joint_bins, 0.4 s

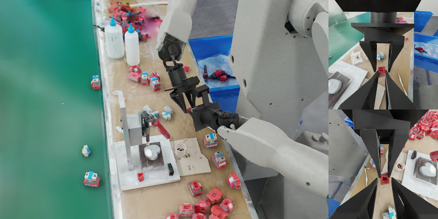R joints -40 -61 82 125 -17 -21 44, 277 -42 128, -23 64 -73, 94 34 0, 33. L joints -17 45 -38 -131 11 24 19, 268 -19 137, 31 -83 -47, -94 -35 0, 16. Camera 523 835 1027, -13 -70 -71, -98 18 0

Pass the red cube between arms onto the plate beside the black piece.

126 121 125 133 125 131 133 94 121 139 137 122 136 124 129 25
